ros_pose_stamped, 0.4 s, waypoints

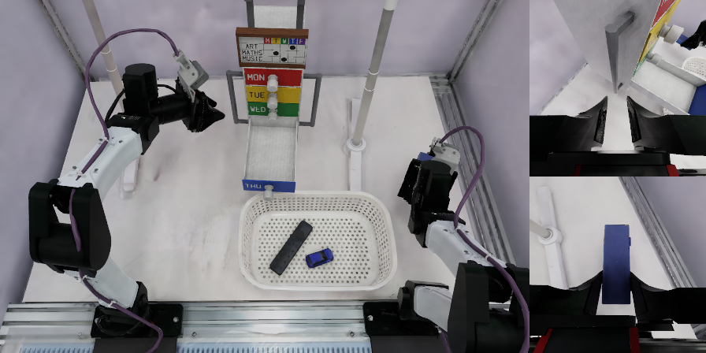R 303 -375 80, 78 -35 -52, -39 -92 2, 52. L 435 126 234, 51 -81 -28, -85 -53 -3, 36. Camera -175 0 944, 51 2 -86, 0 -100 -2
right_pose: {position: {x: 0.3032, y: -0.3745, z: 0.0804}, orientation: {x: 0.854, y: -0.171, z: 0.480, w: 0.107}}
right_gripper: {position: 0.0518}
left_pose: {position: {x: 0.4350, y: 0.1265, z: 0.2343}, orientation: {x: 0.695, y: -0.398, z: 0.529, w: 0.279}}
left_gripper: {position: 0.0357}

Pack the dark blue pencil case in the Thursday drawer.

right_pose: {position: {x: 0.3032, y: -0.3436, z: 0.1336}, orientation: {x: 0.847, y: -0.195, z: 0.482, w: 0.112}}
right_gripper: {position: 0.0109}
left_pose: {position: {x: 0.4345, y: 0.1255, z: 0.2349}, orientation: {x: 0.693, y: -0.399, z: 0.530, w: 0.281}}
left_gripper: {position: 0.0363}
